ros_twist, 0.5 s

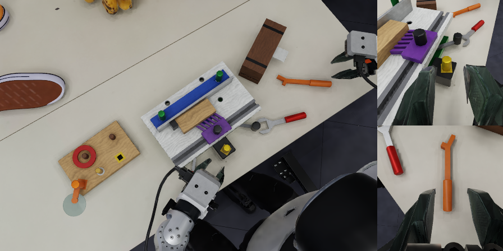R 206 -339 96, 37 43 -83, 74 -67 -2, 33. L 193 32 117, 32 -87 -38, -94 -35 -1, 27. Camera 164 128 771, 20 -15 -97, -59 -81 1

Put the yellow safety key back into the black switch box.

right_twist: {linear: {x: 0.000, y: 0.000, z: 0.000}, angular: {x: 0.00, y: 0.00, z: 0.00}}
right_gripper: {position: 0.034}
left_twist: {linear: {x: -0.002, y: 0.002, z: 0.003}, angular: {x: 0.00, y: -0.01, z: 0.00}}
left_gripper: {position: 0.027}
